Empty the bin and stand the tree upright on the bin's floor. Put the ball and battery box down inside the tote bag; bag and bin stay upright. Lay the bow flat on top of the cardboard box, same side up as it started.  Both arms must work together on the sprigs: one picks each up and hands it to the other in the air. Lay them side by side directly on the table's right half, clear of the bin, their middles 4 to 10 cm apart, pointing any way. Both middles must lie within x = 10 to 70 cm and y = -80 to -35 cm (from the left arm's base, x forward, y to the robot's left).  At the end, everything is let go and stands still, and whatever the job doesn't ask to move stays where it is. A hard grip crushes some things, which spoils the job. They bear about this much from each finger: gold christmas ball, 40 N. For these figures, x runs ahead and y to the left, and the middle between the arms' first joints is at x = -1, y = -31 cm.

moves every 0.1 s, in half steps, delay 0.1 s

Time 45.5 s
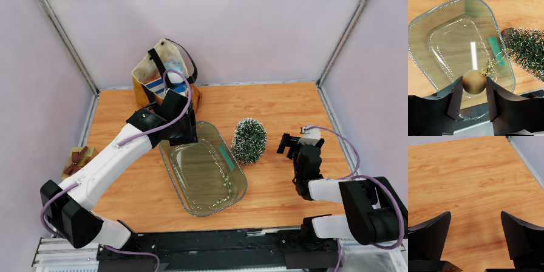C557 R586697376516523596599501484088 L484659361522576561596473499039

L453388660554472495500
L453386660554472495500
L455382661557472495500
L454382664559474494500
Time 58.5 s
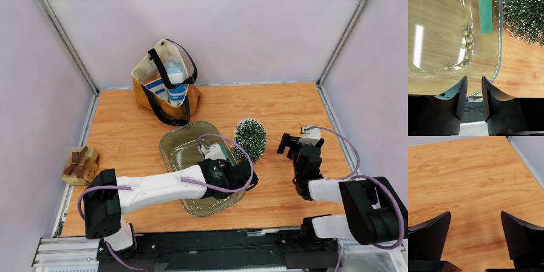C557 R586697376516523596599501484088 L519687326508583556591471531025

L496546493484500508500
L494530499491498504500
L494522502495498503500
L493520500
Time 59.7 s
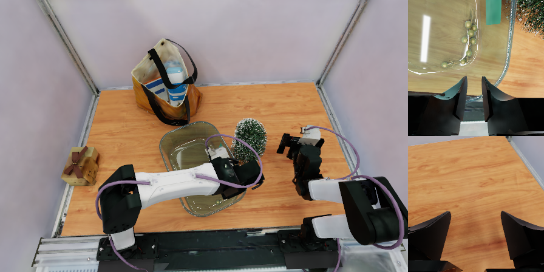C557 R586697376516523596599501484088 L521693325504587548592477533025

L493512497
L494508499
L498504501
hold
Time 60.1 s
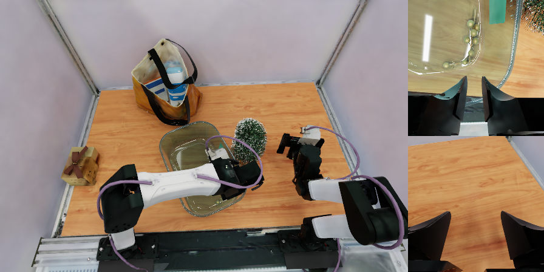C557 R586697376516523596599501484088 L520695325503588548592479533025

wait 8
L498524516
L497548528500496500500
L499546527
L504548524
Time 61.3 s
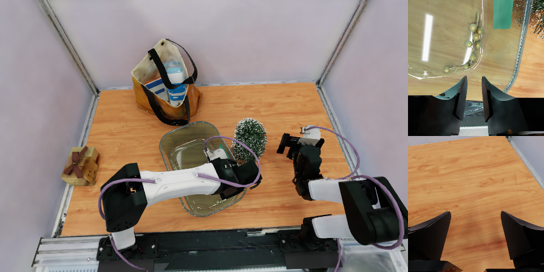C557 R586697376516523596599501484088 L518701328500588547591481536025

L511538517
L511538517502502496500
L509536513
L510522510
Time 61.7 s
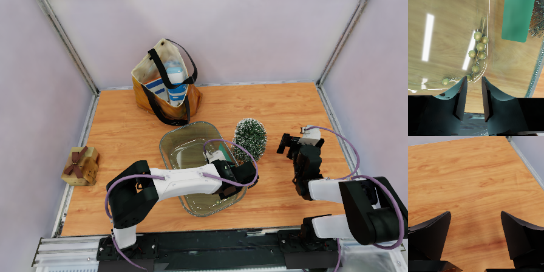C557 R586697376516523596599501484088 L519707329500588547591481537025

L510516508
L509512506502504496500
L506516506
L503518505
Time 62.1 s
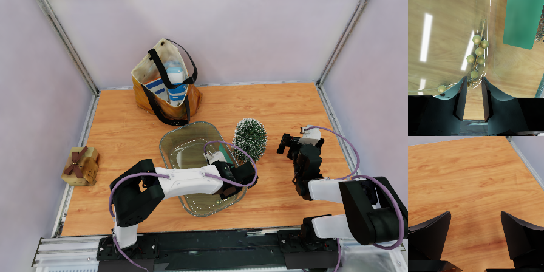C557 R586697376516523596599501484088 L519711331501588547590479537025

L504518507
L506516506
L503514505
L503508505
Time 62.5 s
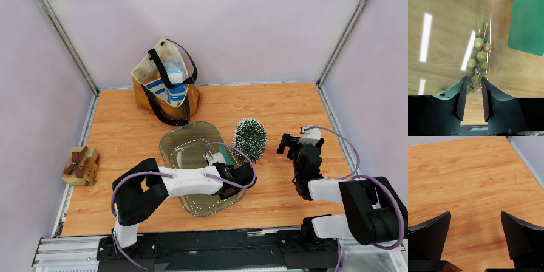C557 R586697376516523596599501484088 L520713331501588547590479537025

L502508503
L500508500
L500508500
L497508499
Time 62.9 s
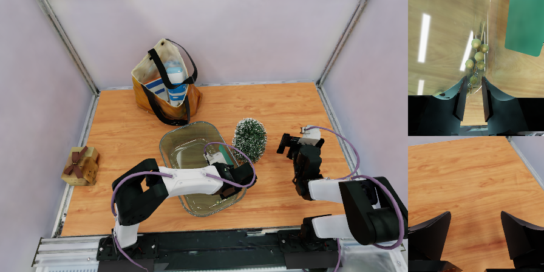C557 R586697376516523596599501484088 L520713332502588548590478537025

L497508499
L497508499
L497508499
L497508499
L497508499
L497508499
L496508498
L496508498
